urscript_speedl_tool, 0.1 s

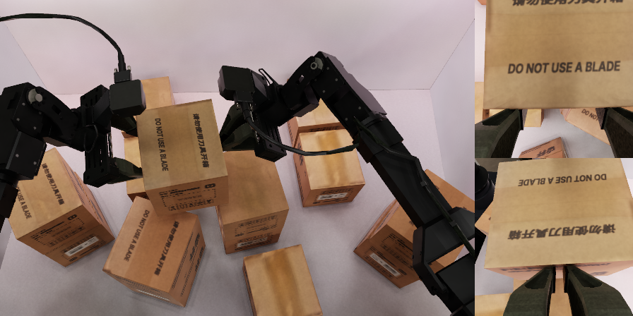R -23 597 324, -69 71 -16, -18 4 98, 6. L -164 597 301, 48 87 9, 20 -1 -98, 69. Camera 985, 0 90 44, 100 0 0

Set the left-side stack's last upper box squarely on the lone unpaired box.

speedl(in_tool([-0.104, -0.207, -0.073, 0.06, -0.03, -0.03]), a=5) # right
rq_move(233) # right
speedl(in_tool([0.084, 0.212, 0.067, 0.02, 0.05, -0.06]), a=5) # left
rq_move(0) # left
